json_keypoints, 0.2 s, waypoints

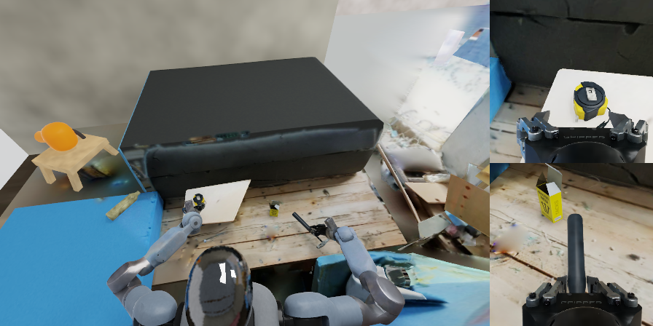R 541 -442 114, 53 37 -76, 57 -82 0, 29. L 647 287 251, 74 21 -64, 28 -96 1, 88. Camera -93 -65 1387, 69 2 -72, -1 -100 -3
{"right": {"points": [477.2, -485.9, 205.6, 526.9, -421.6, 114.1, 554.9, -461.8, 114.1]}, "left": {"points": [557.6, 261.6, 327.7, 661.8, 235.6, 251.6, 631.3, 339.1, 250.9]}}

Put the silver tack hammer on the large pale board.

{"right": {"points": [487.5, -457.9, 234.5, 545.6, -403.6, 144.0, 557.3, -419.8, 144.0]}, "left": {"points": [541.2, 271.2, 340.3, 644.8, 245.3, 263.5, 614.6, 348.5, 263.3]}}
